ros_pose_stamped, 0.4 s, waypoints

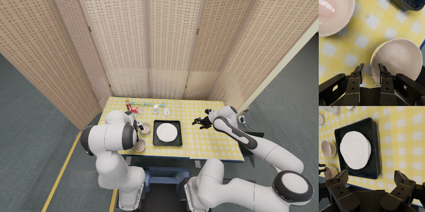R 421 -270 222, 7 54 -84, -12 -83 -54, 85. L 354 256 70, -19 -11 -98, -84 -50 21, 27. Camera -119 53 1151, 63 0 -78, 3 -100 2
right_pose: {position: {x: 0.4210, y: -0.2700, z: 0.2223}, orientation: {x: -0.957, y: 0.066, z: -0.016, w: 0.282}}
right_gripper: {position: 0.0848}
left_pose: {position: {x: 0.3539, y: 0.2562, z: 0.0702}, orientation: {x: 0.866, y: -0.489, z: -0.054, w: 0.093}}
left_gripper: {position: 0.0266}

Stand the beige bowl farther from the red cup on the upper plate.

right_pose: {position: {x: 0.4225, y: -0.2708, z: 0.2222}, orientation: {x: -0.957, y: 0.066, z: -0.018, w: 0.280}}
left_pose: {position: {x: 0.3538, y: 0.2548, z: 0.0622}, orientation: {x: 0.863, y: -0.494, z: -0.054, w: 0.095}}
left_gripper: {position: 0.0154}
